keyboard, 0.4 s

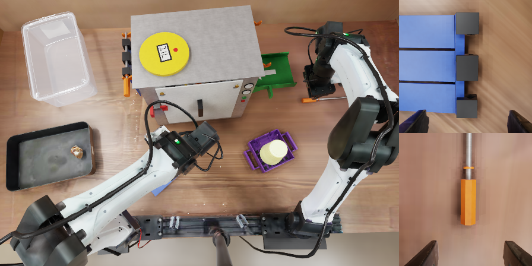R 374 695 362, 25 97 3, 11 0 -99, 43. L -78 684 133, -18 96 20, 74 0 67, 54. Camera 783, -1 96 30, 100 1 0

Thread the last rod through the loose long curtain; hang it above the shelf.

R> d9 f37 w1 L> a8 f35 w8
